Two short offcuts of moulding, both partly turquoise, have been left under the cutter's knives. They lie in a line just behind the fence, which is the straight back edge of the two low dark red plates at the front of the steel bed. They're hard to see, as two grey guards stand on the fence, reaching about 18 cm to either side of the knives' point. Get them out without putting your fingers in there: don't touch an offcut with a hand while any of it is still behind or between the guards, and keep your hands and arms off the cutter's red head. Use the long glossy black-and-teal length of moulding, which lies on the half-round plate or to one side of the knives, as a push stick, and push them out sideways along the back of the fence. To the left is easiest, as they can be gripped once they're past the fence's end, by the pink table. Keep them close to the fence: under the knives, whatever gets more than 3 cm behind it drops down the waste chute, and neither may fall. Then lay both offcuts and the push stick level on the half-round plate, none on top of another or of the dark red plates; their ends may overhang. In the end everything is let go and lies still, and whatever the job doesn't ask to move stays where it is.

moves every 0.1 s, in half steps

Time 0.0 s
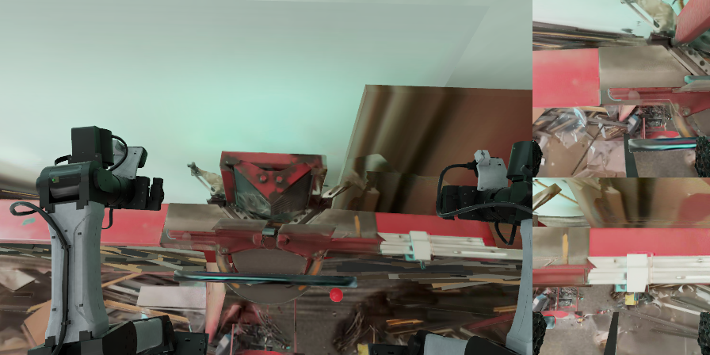C555 R606654337506588548599499489094 L429652342504590543600499495094

L516512495496508504476
L531522488494518506476
L560544475489534513488
L580556464487546519500
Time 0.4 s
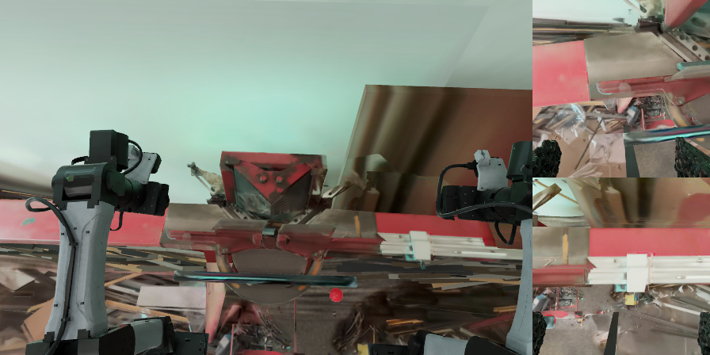C555 R606654337506588548599499489094 L436658340507593536599499483071

L591560457488554523500
L591562457490556525500
L587564461490556527500
L588566463490558527500
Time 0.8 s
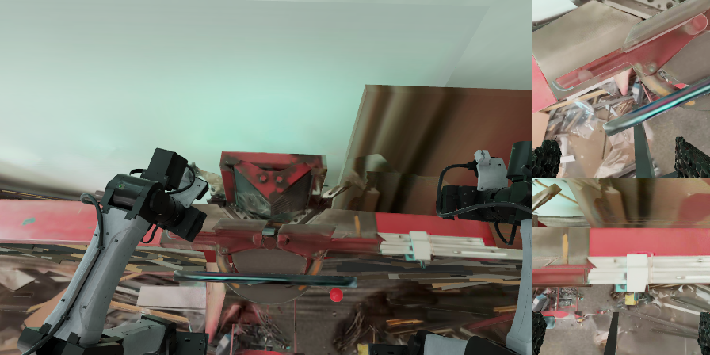C555 R606654337506588548599499489094 L453670332507597525587506451071

L586566464490558527500
L586570468488558527500
L588576469484558529500
L590578469484558529500
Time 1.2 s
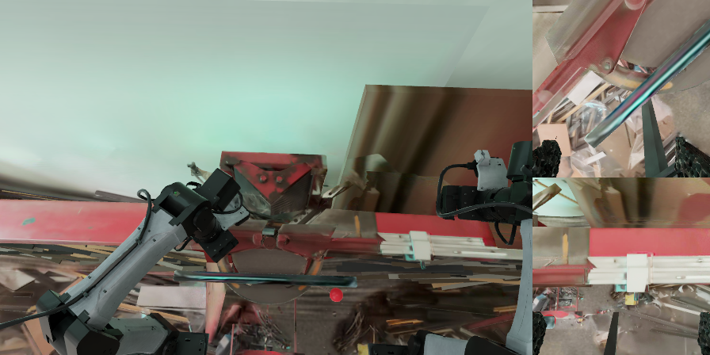C555 R606654337506588548599499489094 L470681326502599514565510424071

L592578467484558529500
L590578465486558527500
L590578465484560527500
L590576465484562525500
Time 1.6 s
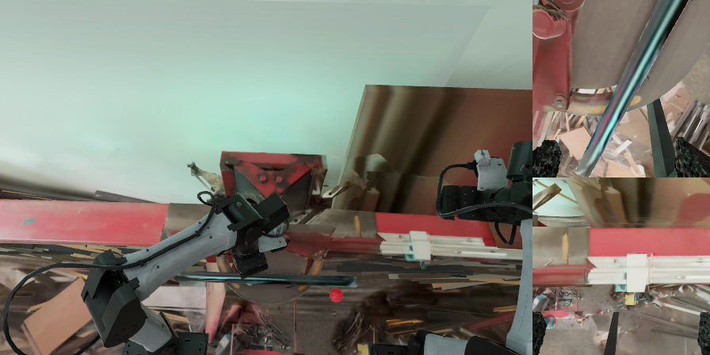C555 R606654337506588548599499489094 L487694320492600505536507407071

L575572478486558523500
L564566491487556519500
L536554503491546515500
L519546511491540513500
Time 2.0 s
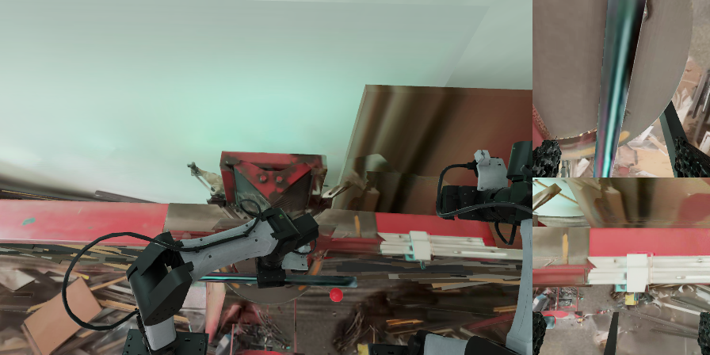C555 R606654337506588548599499489094 L497707318484599500510502401071

L505530512495530510500
L499520510497524508500
L497508508498516506500
L494502504499512508500
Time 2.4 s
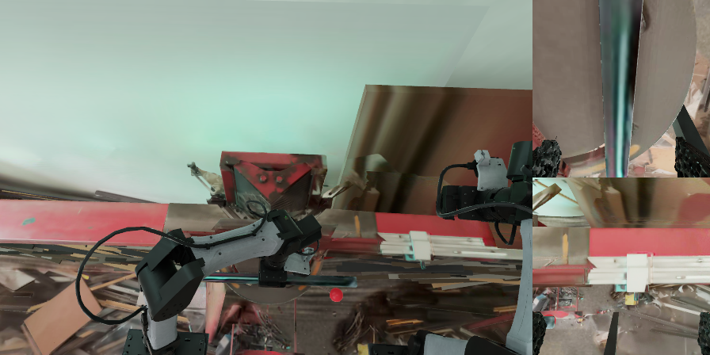C555 R606654337506588548599499489094 L498710319483599501501501400071

L490502503499508508500
L488500501497506510500
L488500501499504508500
L488500501499504508500
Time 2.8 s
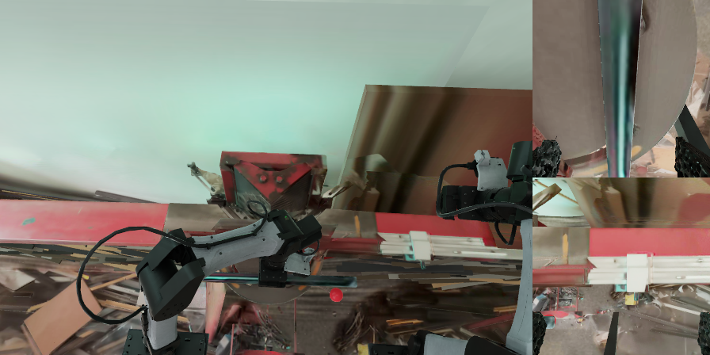C555 R606654337506588548599499489094 L499710319483599501499501400071

L488498501499504508500
L488498501499504508500
L488498501497504510500
L488498501497504510500
L488498501499504508500
L486498499499504508500
L486498499499504510500
L486518499499504510500
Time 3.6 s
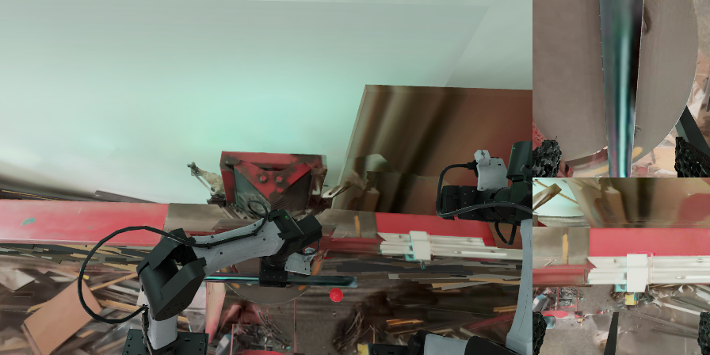C555 R606654337506588548599499489094 L499710320483599501499501400071

L486538497499504508500
L486552495497504510500
L481560493495504512500
L484556495497504510500
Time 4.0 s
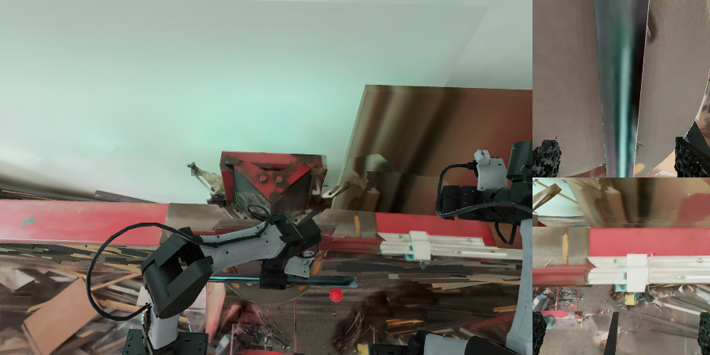C555 R606654337506588548599499489094 L499717320483599501499501400071

L484550495499504508500
L484540497499504508500
L486534497499504508500
L486528497497504510500
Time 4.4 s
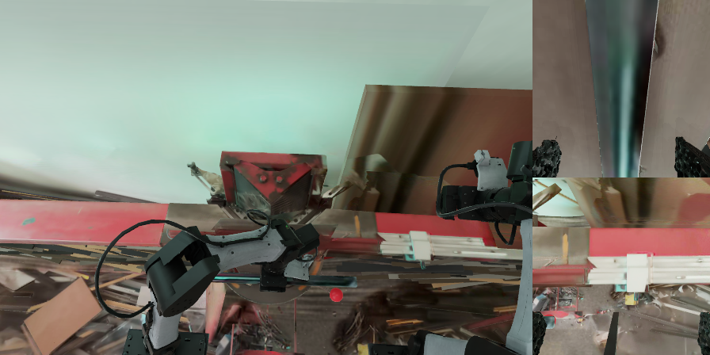C555 R606654337506588548599499489094 L499721320484599502499501400071

L482526495497504510500
L479520494497504512500
L477516494497504512500
L477512492497504512500
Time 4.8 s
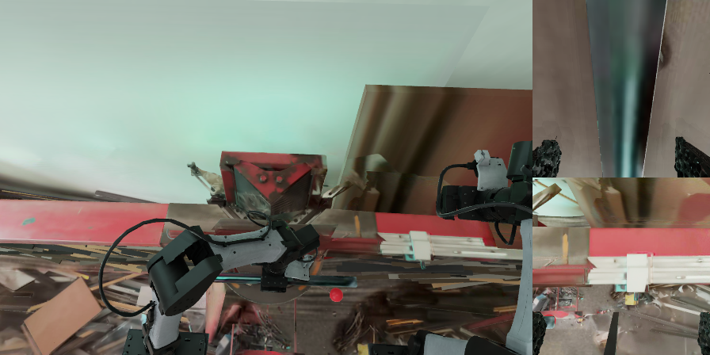C555 R606654337506588548599499489094 L500723320485599502499502400071

L475512492495502512500
L475512492495502512500
L475510492495504512500
L475510492495504512500
L475510490495504514500
L475510490495502512500
L475510492495502512500
L475510492495502512500
L475510492495502512500
L475510492495502512500
L475510490495502512500
L475510492495502512500
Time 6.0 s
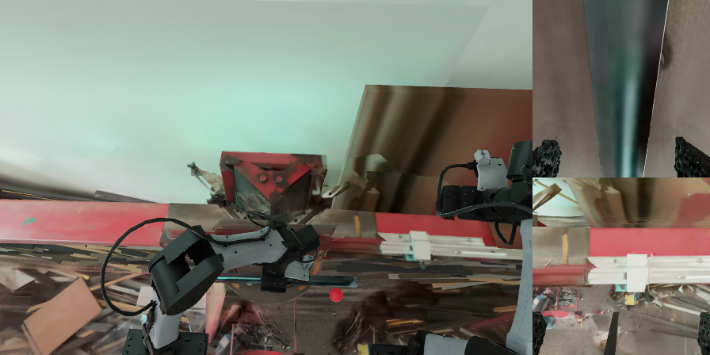C555 R606654337506588548599499489094 L500724320484599502499502400071

L477506492497502512500
L479502494497502510500
L481502493497502510500
L481502493497502508500
L481500493497502508500
L481500493497502508500
L481500493497502508500
L481500493497502508500
L481500493497502508500
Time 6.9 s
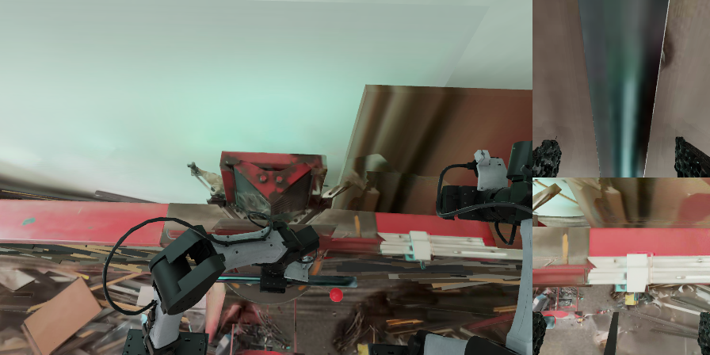C555 R606654337506588548599499489094 L499725320483599502498501400071

L483500493497502508500
L485500493497500508500
L490500495
L494500496
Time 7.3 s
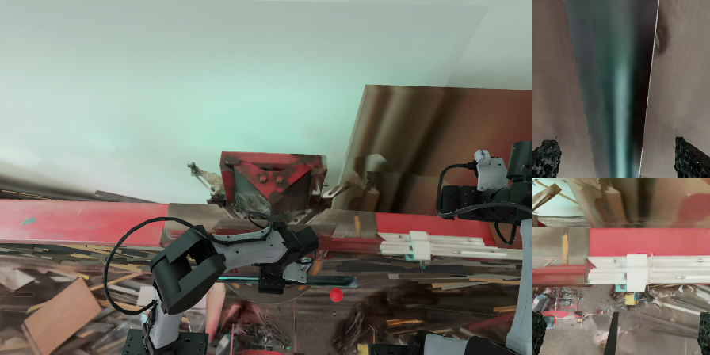C555 R606654337506588548599499489094 L498725319480598501498500400071

L496500498
hold
hold
R500500500500500500471 L498500500500500502460
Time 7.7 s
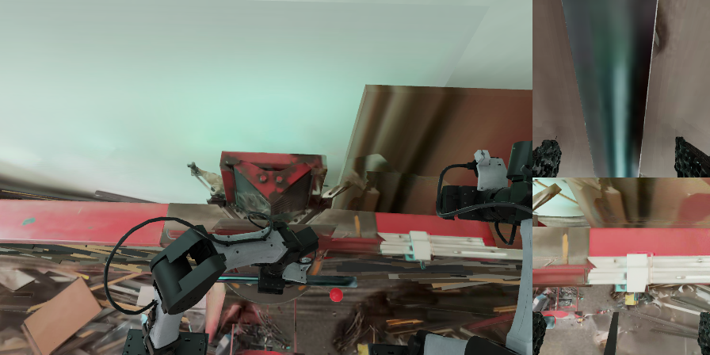C555 R606654337506588548599499489087 L497725319480598501498500400061

R500500500500500500471 L498500498500500502460
R500500500500500500486 L498500500500500500460
L500498500500500500468
L500498498500500500473
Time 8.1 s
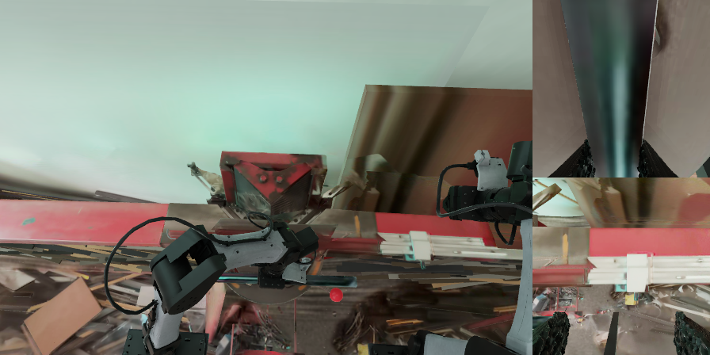C555 R606654337506588548599499489066 L497725319480598501498500400028

L500498498500500500473
L500500498500500500473
R488516495494514506500 L500480498
R477534490489530511500 L500460498
R465554483483548517500 L502436500
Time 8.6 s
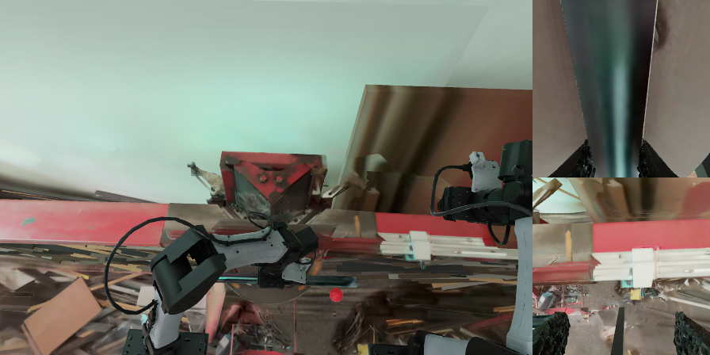C555 R603658336505590543599502484066 L497724319478598500498499400028

R462560477482562521500 L504414502
R464556473484574521500 L525408508
R466554472486580521500 L537408513504500494490
R466554474486582521500 L549422514504502494490
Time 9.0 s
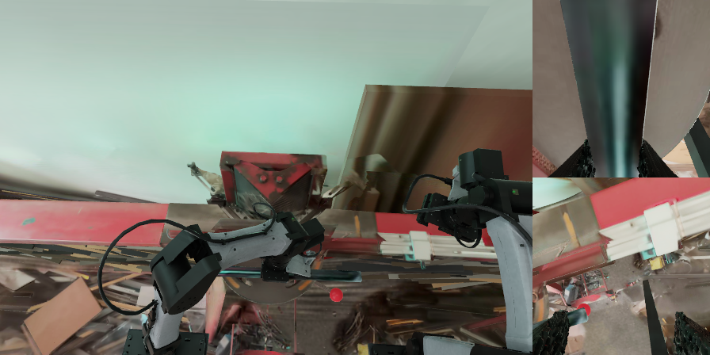C555 R594669332505596528589508455066 L500714321479598500498500400028

R466556474484582521500 L553438514
R464556475484582521500 L553460510
R462560475482582521500 L555472506
R460564475480582522500 L550474504498502502490
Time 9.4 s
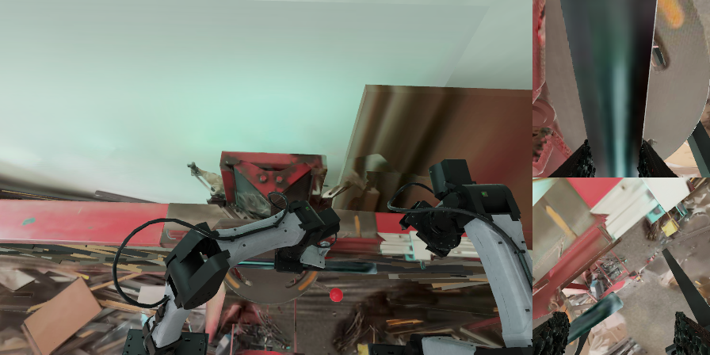C555 R587679328503599516566510426066 L509709325479598501496500400028

R458566475478580522500 L546472505
R454568475478580524500 L532474502
R450570476476578526500 L524476498
R446570476476578528500 L514482495
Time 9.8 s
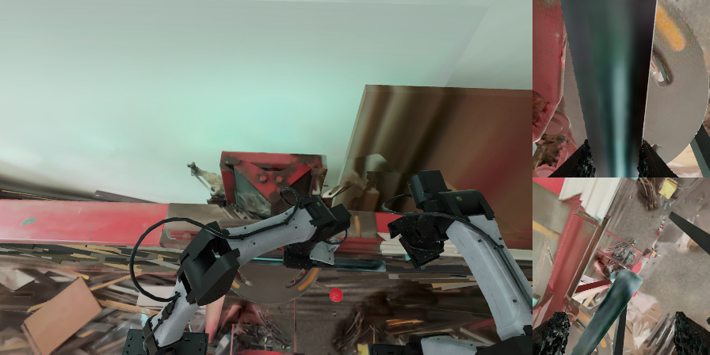C555 R580689325497600506534506406066 L514707327479598501495500400028

R444570476474578530500 L512484493
R450570478476570528500 L510486493
R456568481478564526500 L512486495
R467566486483544517500 L512486495
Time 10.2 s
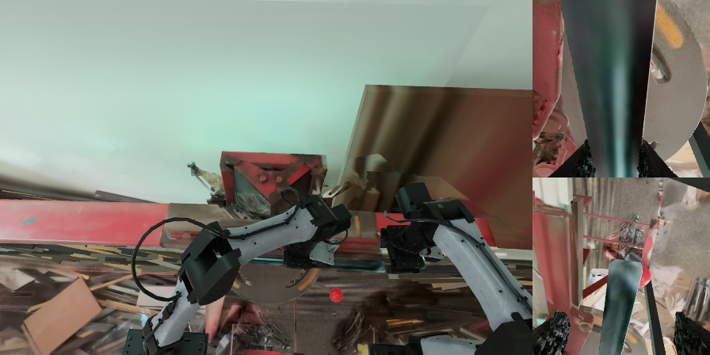C555 R575699323488599499505500400066 L513707326478598501495500400028

R473562490489526511500 L514486495
R479560494492514507500 L514486495
R485556493494508504500 L514486495
R490544495496506504500 L514486495
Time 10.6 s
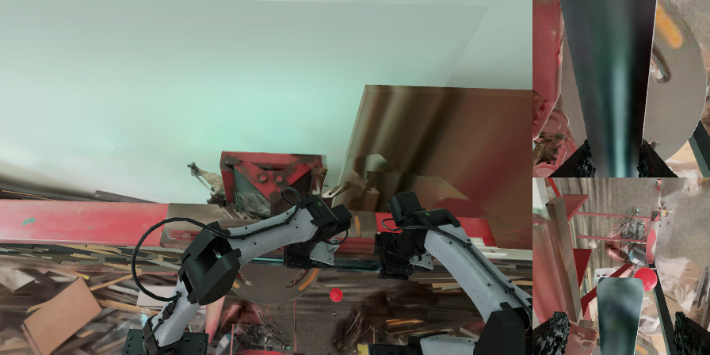C555 R572709323485599498494497400066 L513707326478598501495500400028

R491534493496504504500 L514486497
R491520493494502504500 L512488497
R493512488494500502500 L506494498
R493508486492500503500 L502498498
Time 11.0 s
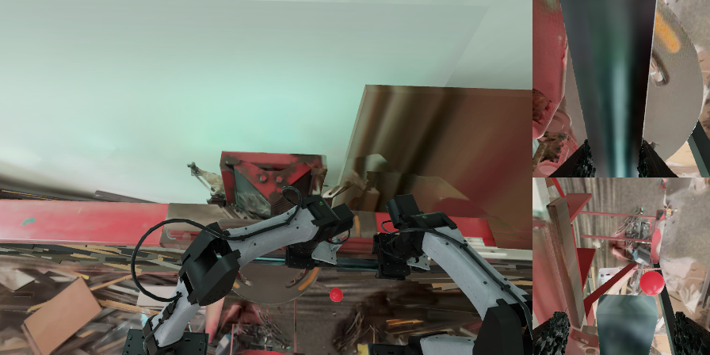C555 R572711324484599500494499400066 L515706326479598502495501400028

R495506482490500503500 L502498498
R495506480490500503500 L502498498
R495508480490500503500 L502498498
R495508480490500501500 L504498498
R497508480490500501500 L504498498
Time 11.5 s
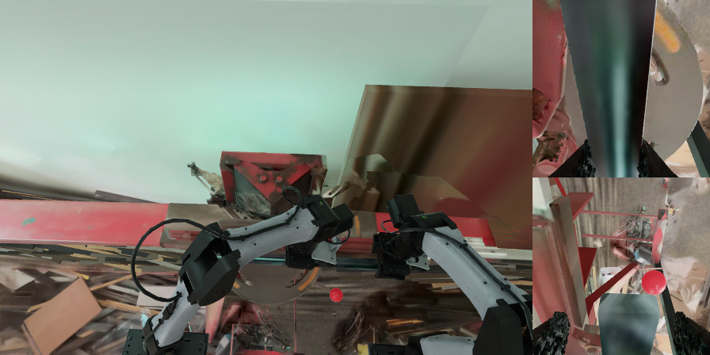C555 R572711324483599501494500400066 L514706326479598501496501400028

R496508478488500501500 L504498498
R496508478488500501500 L504498498
R496508478488500501500
R496506478490500501500
R496506478490500501500
R497506480490502501500
R497506480490502501500
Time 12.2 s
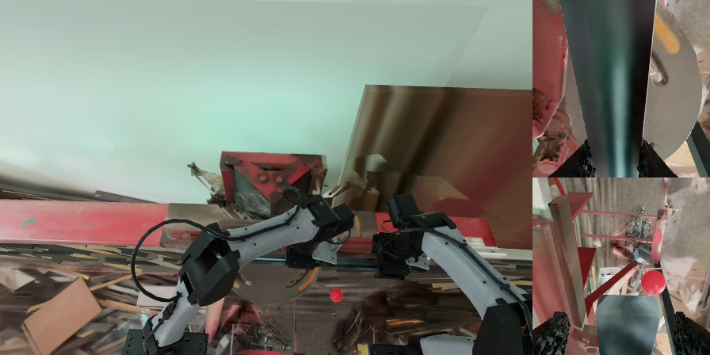C555 R572712324484599501494500400066 L515705326479598502496501400028

R497506480490502501500
R497506480490500501500
R497506480490500501500
R499504480490500501500
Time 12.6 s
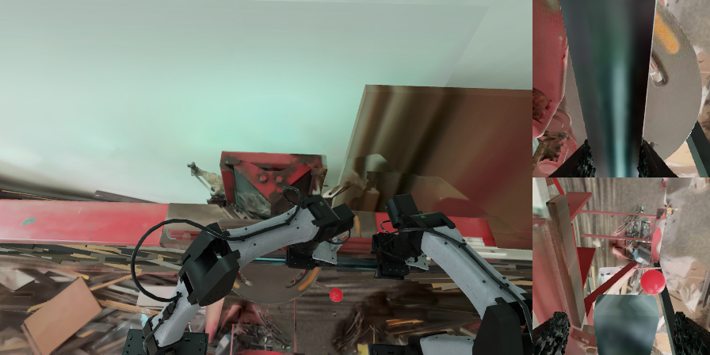C555 R572712324483599500493499400066 L515705326479598502496501400028

R499504480492500501500
R499504482492500501500
R499504482492500501500
R499502482492500501500
R499504482492500501500
R499502482492500501500
R499502482492500501500
R499502482492500501500
R499504482492500501500
R499502482492500501500
R501502484492500501500
R501502484492500501500
R501502484492500501500
R501502484492500501500
R501502486494500500500
R501502488
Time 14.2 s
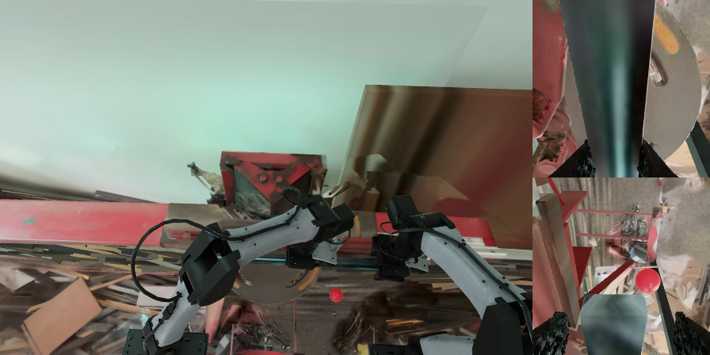C555 R571712323483598498494497400066 L515705326479598502496501400028

R501502492
R501502492
R502502494
R502502496
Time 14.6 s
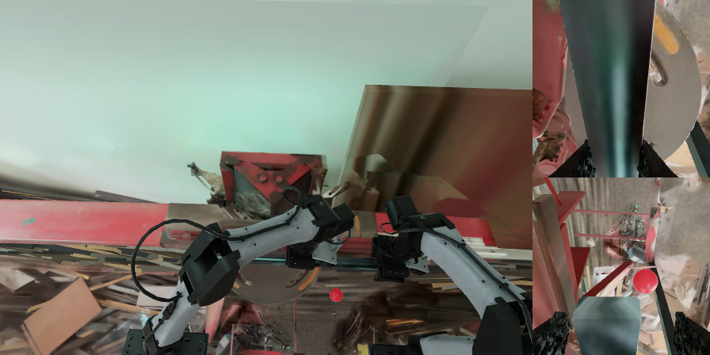C555 R571712322483598497494496400066 L515705326479598502496501400028

hold
hold
R502500498498500500460
R502500498498500500460
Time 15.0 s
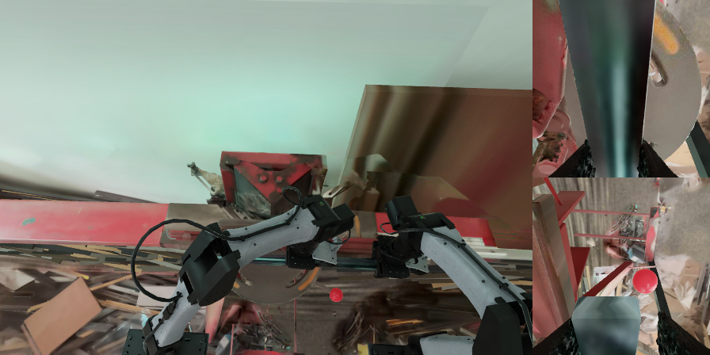C555 R571712322483598497494496400037 L515705325479598501495500400028

R500500498498500500460
R500500496498500500472 L500500506
R500500496498500500473 L501500508
R502500496498500500473 L500500506
L500500506
L500500504
L500500506
L502500504
L502500504
L502500504
L500500506
L500500506
L500500506
L502500504
L502500504
L502500504
L502500506
L502500506502500500521
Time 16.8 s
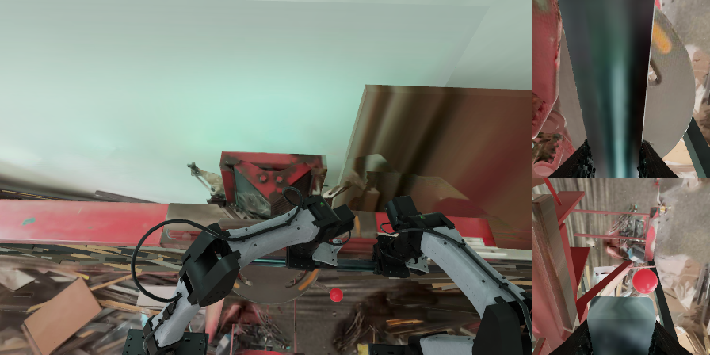C555 R571712322483598497494496400028 L515705325479598500495499400028

L502500506502500500521
L502500506502500500519
R497498510 L498504502
R497498514506500502490 L496506502
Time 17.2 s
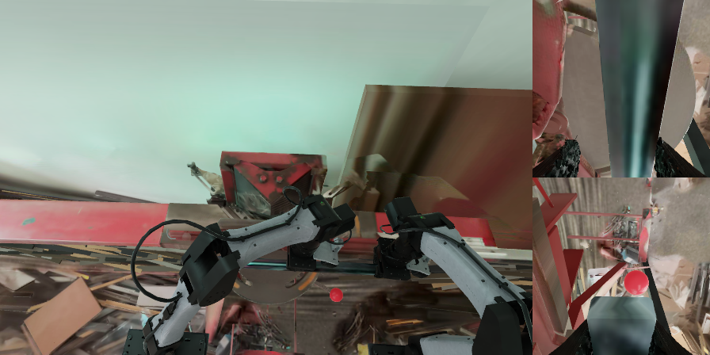C555 R572713320483598493493492401028 L515705325480598500495500400047

R497498514506500502490 L496506502
R497498514508500501490 L496504502
R521498514508500501490 L492482501
R545498513508500501490 L486458501
R589498509506500502490 L462438503
R617496507508496501490 L436428503
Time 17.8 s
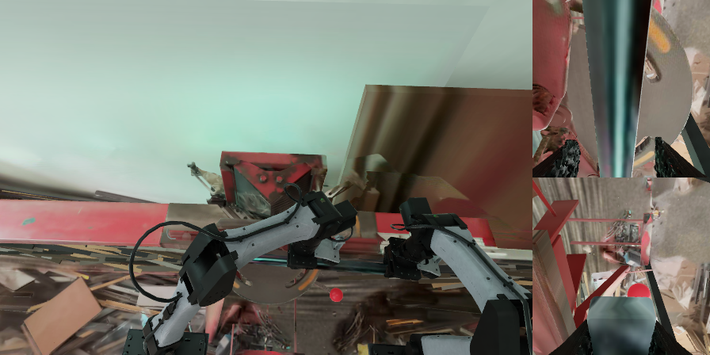C555 R581713320483598494489492401028 L515701325480598500496500400047

R635494504508492501490 L388438506
R641494502508486501490 L352444509
R643492505510480499490 L328462509
R648484515516478495490 L337478516506508498500
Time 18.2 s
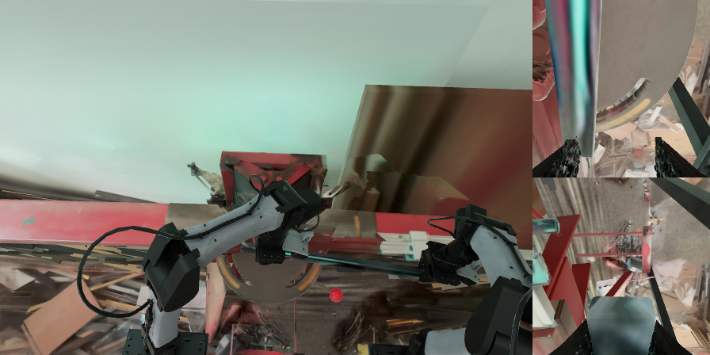C555 R604714318480598494485491402028 L492694326477597496501497400047

R654480517519478493490 L347492521508510495500
R657482512519480491490 L353498523508512493500
R659484508517482491490 L351500525508514493500
R659486506515482489490 L351500523510516495500
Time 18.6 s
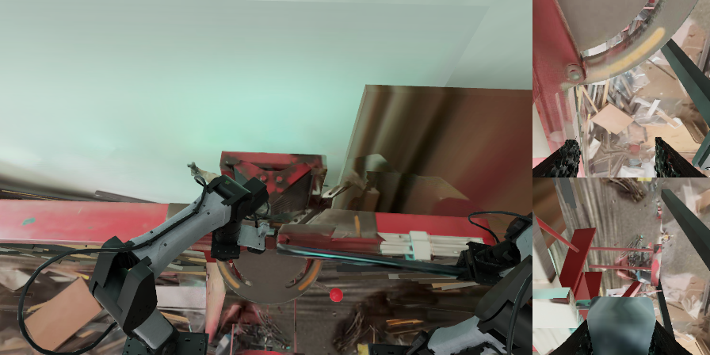C555 R629713319481598502487499401028 L466694328479598495504496400047

R659486506515482489490 L349500521510518497500
R657486506513484491490 L349502519508520497500
R657486504513486491490 L347502519508520499500
R655486503514488493490 L347504517506522502500
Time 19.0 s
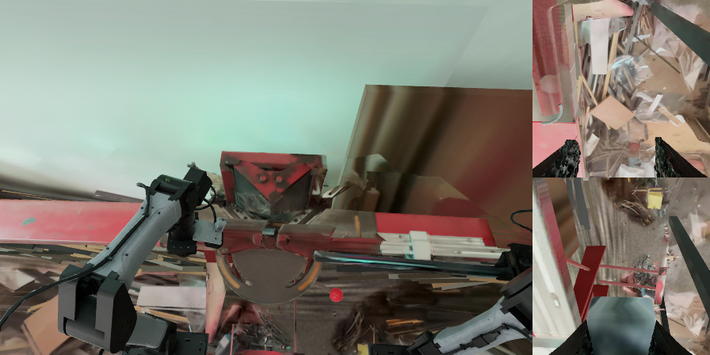C555 R656713319485599507490506401028 L441694331481598496506497400047

R642486518514490495490 L356506537506524502500
R631486534514490497490 L364506556506526502500
R593486563518492497490 L395508596506526504500
R560488582520492497490 L422506634506524504500
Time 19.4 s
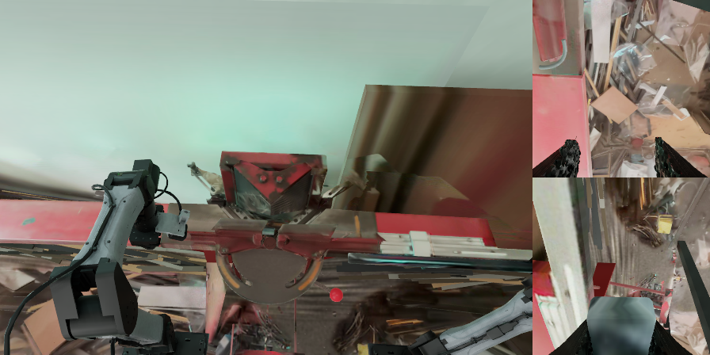C555 R678713324489598513492512401028 L420695339482598495504496400047

R525488594520494499490 L449514644508522503500
R510488610522496498490 L459522629510516503500
R503488618522498498490 L464530585508512503500
R501490620522502498490 L468536559506508504500
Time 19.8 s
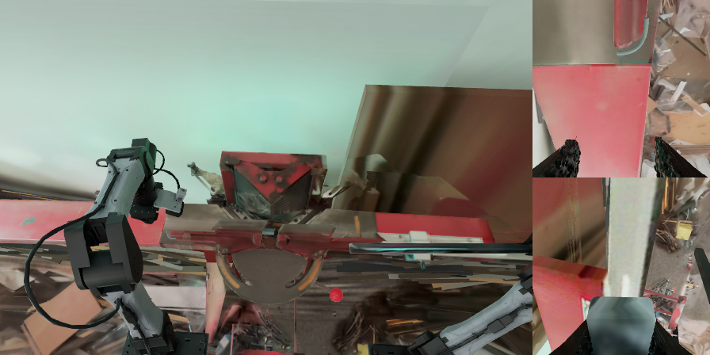C555 R679713338489597520498520402028 L415700357481598497498497400047

R500494606518506497490 L474528534506508504500
R493498591516508495490 L480520526506506504500
R487500565506508494490 L483508519508506503500
R488504549497510492490 L487504513506504504500
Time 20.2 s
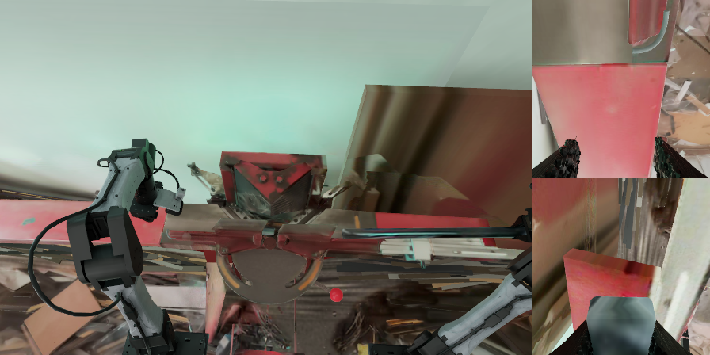C555 R675713349488597522498522403028 L413703360481598499497498400047

R482510527489510493490 L487504509504504504500
R481514513483510491490 L488504507
R480516503481510489490 L488504507
R482508501483510487490 L488504507
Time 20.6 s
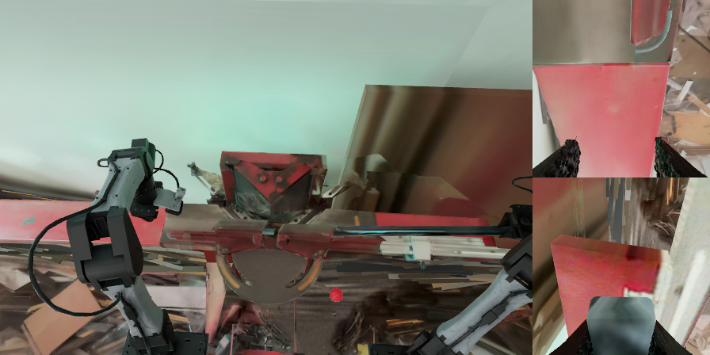C555 R669717350488598513497512401028 L413703360481598499497499400047

R488500503489508487490 L488504507
R496486506495508484490 L488504507
R493478511499506486490 L488502507
R489472517503504488490 L488502507
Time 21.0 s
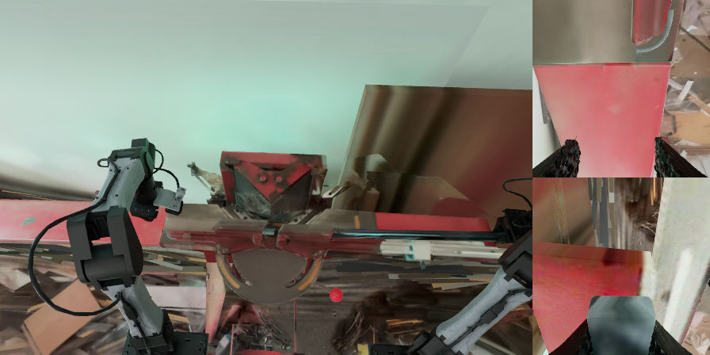C555 R667722348489599506494505400028 L413703361481598500497499400047

R490466521507502487490 L490502505
R499464520509500487490 L490504503
R513460517509502485490 L490504503
R519458517511502485490 L492504501
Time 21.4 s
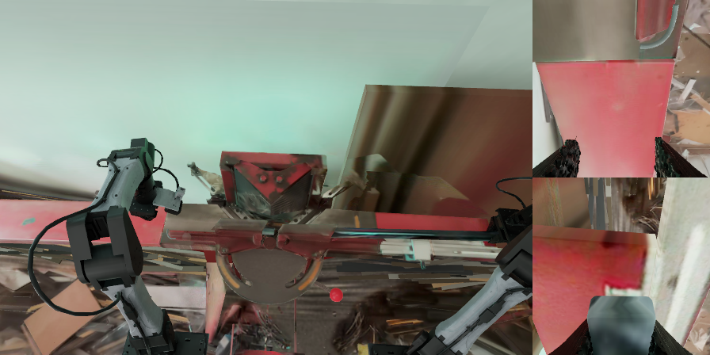C555 R664722349488599504494504400028 L412703361480598501496500400047

R519458517511502485490 L494504498
R519458517511500485490 L494504498
R519458517511500485490 L496504498
R519458517511502485490 L496504498
R519458517511502485490 L496504498
R519458517511502485490 L496504498
R519458517511500485490 L496504498
R519458517511500485490 L496504498
R517462515509500485490 L496504496
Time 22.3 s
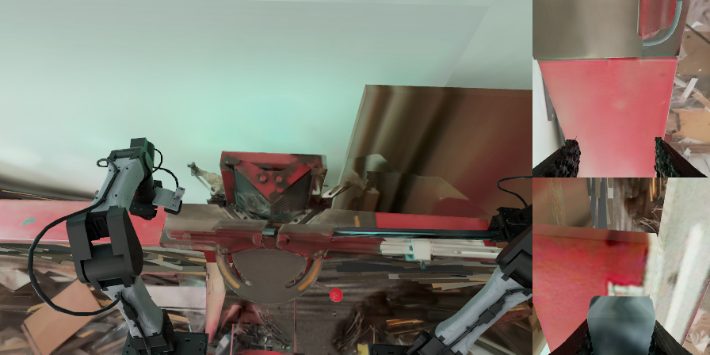C555 R664721349489599506494505400028 L412703362480598501496500400047

R517470515509502487490 L498504496
R515474513507502487490 L500504494
R515474513507500487490 L500504494
R515474513507502489490 L500504494
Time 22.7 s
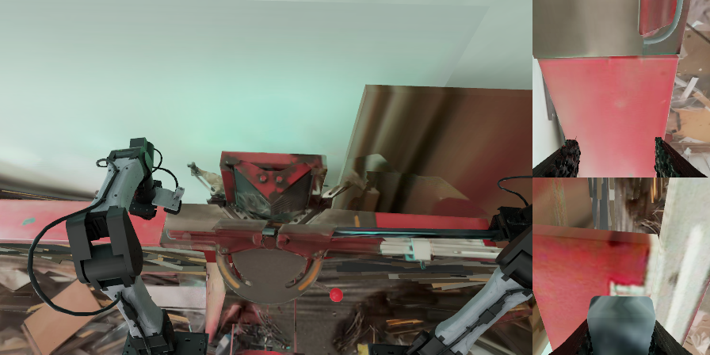C555 R665720349490599506494505400028 L412703362480598501495501400047

R513474513507502489490 L500504494
R513474513507500489490 L500504494
R513474513507500489490 L500504494
R513474513507502489490 L502504494
R513474513507502489490 L502502496
R513474513507500489490
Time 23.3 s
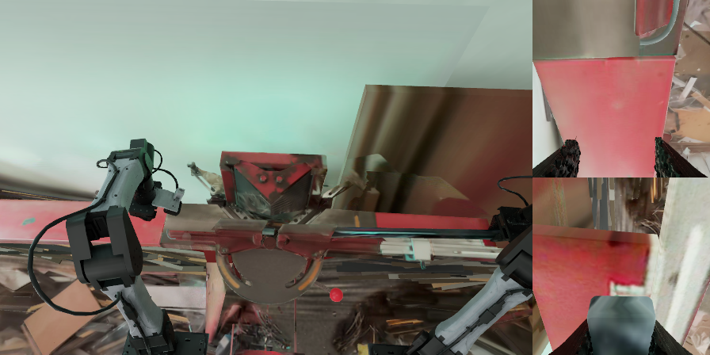C555 R665720349490599506494505400028 L412704361480598501495500400047

R513474513507500489490
R513474513507502489490
R513474513507502489490
R513474513507500489490
R513474513507500489490
R513474513507502489490
R513474513507502489490
R513474513507500489490
R513474513507500489490
R513474513507502489490
R513474513507502489490
R513474513507500489490
R513474513507500489490
R513474513507502489490
R513474513507502489490
R513474513507502489490
R513474513507502489490
R513474513507500489490
R513478511505500490490
R509484509503500492490
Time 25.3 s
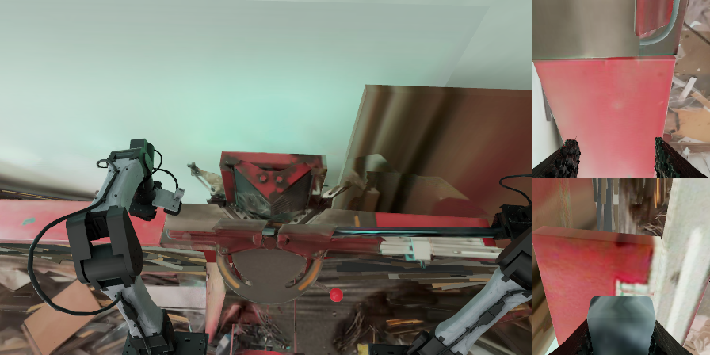C555 R666718350492599508495507400028 L412704361480598501495500400047

R507492508
R507494508
R506494506
R506494506
R506494506
R506494506
R506494506
R504494506
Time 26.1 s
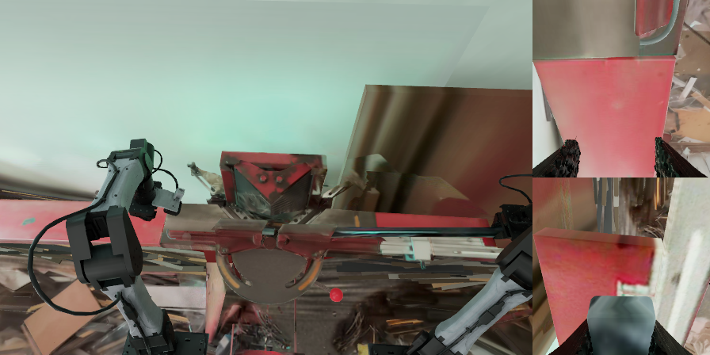C555 R666718350493599508495508400028 L412704361480598501495500400048

R504494506
R504494506
R496494504502502496509
R488494505500502496500
R482494503498502494500
R480496505498502494500
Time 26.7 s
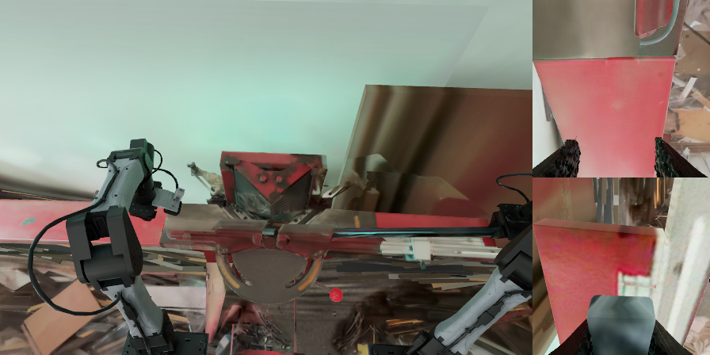C555 R663717351493600507495507400028 L412704361480598501495500400048

R480498505495502492500
R484500503495502492500
R488500503495502490500
R490500503495502490500
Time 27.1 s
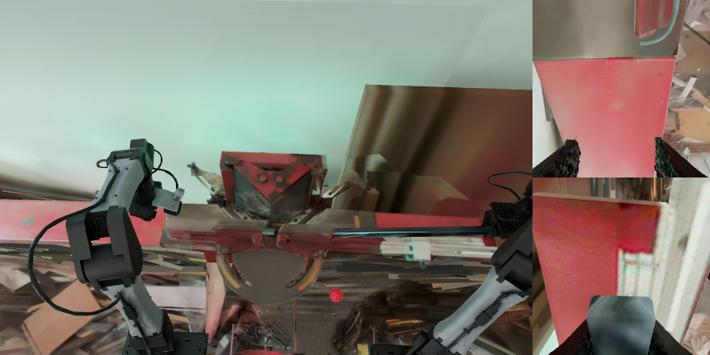C555 R658717351494600505495505400028 L412704361480598501495500400048

R492500503495502488500
R492500503495502488500
R486500501495502488500
R480502501495502488500
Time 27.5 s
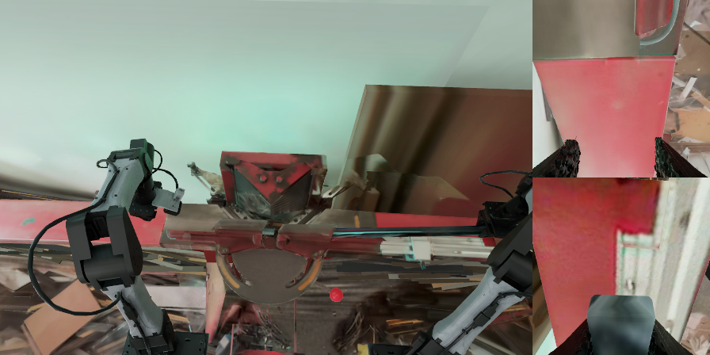C555 R654717351495600503495503400028 L412704361480598501495500400048

R472502502495502488500
R466502505495502490500
R464502505497502490500
R464502505497502490500
